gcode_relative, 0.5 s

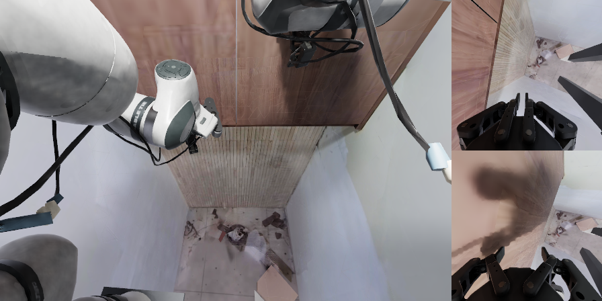R 591 -124 1774, 51 8 -86, -81 -30 -51, 89. L 499 153 1482, 21 10 -97, -91 -33 -23, 17. Camera 61 -20 2045, 60 7 -80, 7 -100 -4

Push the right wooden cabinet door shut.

T1 G91 G1 X8.3 Y0.6 Z0.5 A0.0 B0.0 C0.0 S89.2
T2 G91 G1 X-2.1 Y6.7 Z-1.1 A-0.5 B0.6 C0.3 S16.0
